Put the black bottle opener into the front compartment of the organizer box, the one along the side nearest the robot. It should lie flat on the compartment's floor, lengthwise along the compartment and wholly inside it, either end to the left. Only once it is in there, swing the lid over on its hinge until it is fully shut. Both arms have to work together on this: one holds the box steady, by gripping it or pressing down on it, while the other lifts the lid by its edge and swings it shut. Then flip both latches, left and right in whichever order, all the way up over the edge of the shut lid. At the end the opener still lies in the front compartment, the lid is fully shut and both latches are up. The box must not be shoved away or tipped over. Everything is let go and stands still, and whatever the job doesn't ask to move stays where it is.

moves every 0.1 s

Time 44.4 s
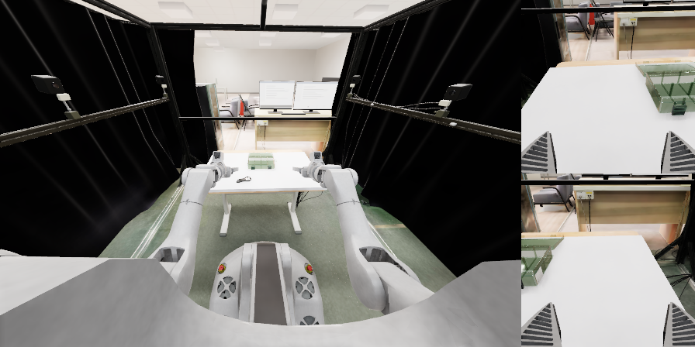C532 R569612437501545589600500499119e558588281 L454611438501545589600501498118e441588282 E500533

B505500499 E498501
B510500499
B515500499
B519500500
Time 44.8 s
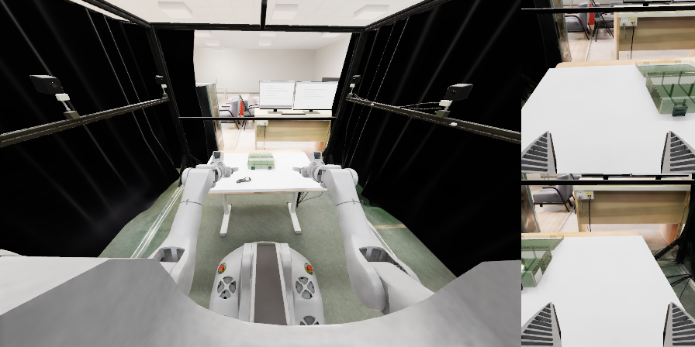C532 R569612438501545589600500499119e558588282 L454611439501545589600501498118e441588282 E500533

B521500500
B522500500
B522500500
B522500500
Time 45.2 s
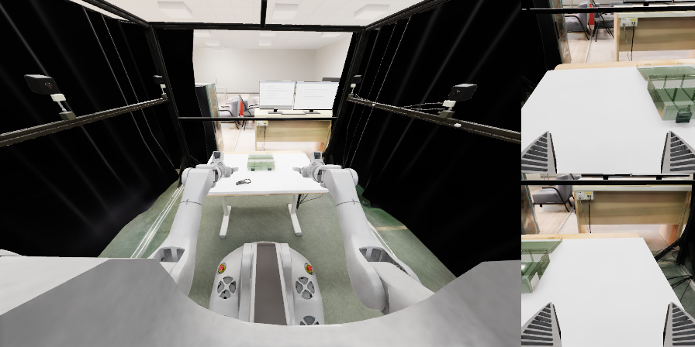C534 R562618437501545589600500499119e550594281 L447618438501545589600501498118e434594282 E500533

B522500500
B522500500
B522500500
B522500500
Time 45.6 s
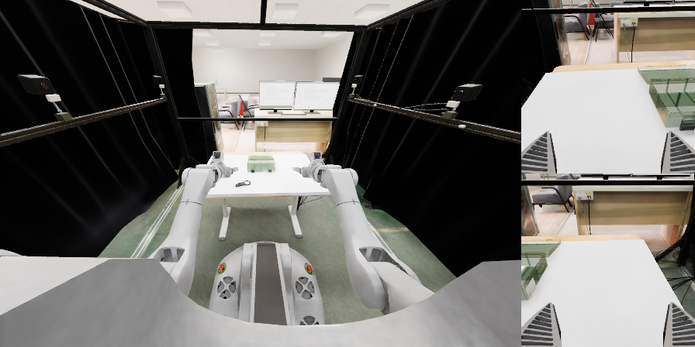C533 R568619441501545589600500499119e557595285 L453618442501545589600501498118e440595285 E500533

B522500500
B522500500
B522500500
B522500500
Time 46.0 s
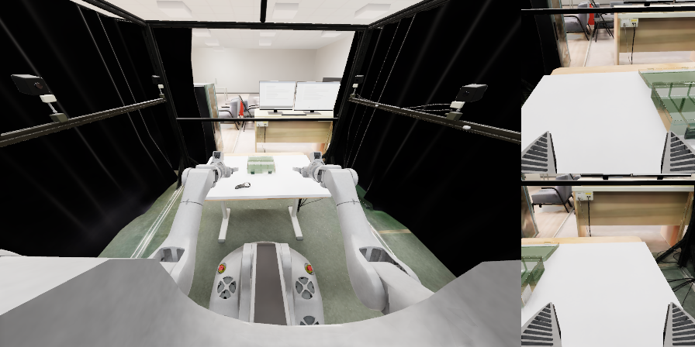C533 R565614439500545589600500500119e555590283 L450614439500545589600501499118e438590282 E500533

B522500500
B523500500
B523500500
B523500500
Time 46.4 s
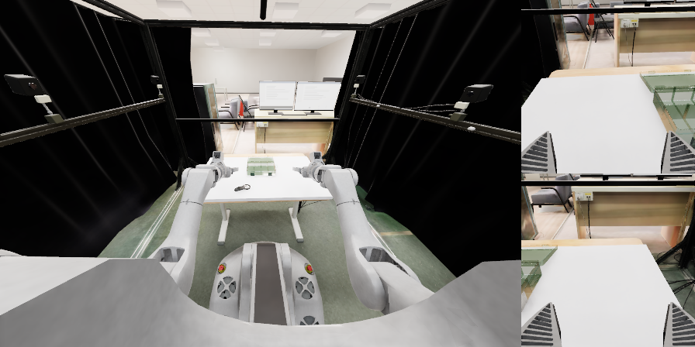C533 R567615444500545589600500500119e557591288 L452615444500545589600501499118e440591287 E500533

B522500500
B522500500
B522500500
B522500500
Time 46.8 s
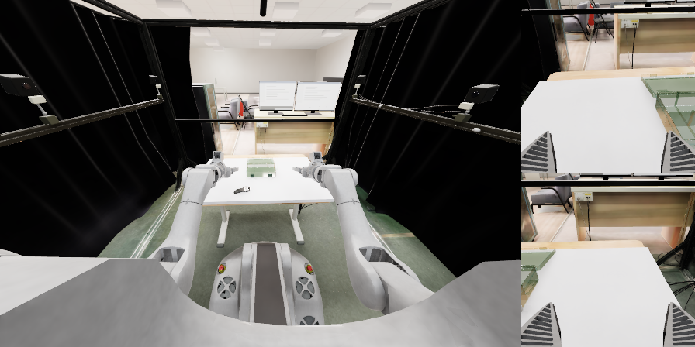C533 R566617444500545589600500500119e556593288 L451617444501545589600501499118e439593288 E500533

B522500500
B522500500
B522500500
B522500500
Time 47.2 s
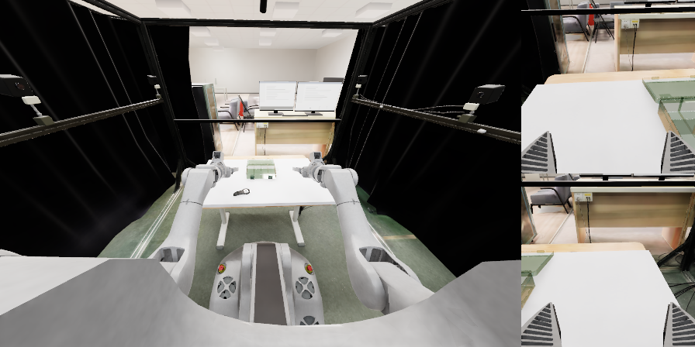C533 R565615438501545589600500499119e554591283 L450615439501545589600501498118e438591283 E500533

B522500500
B523500500
B523500500
B523500500
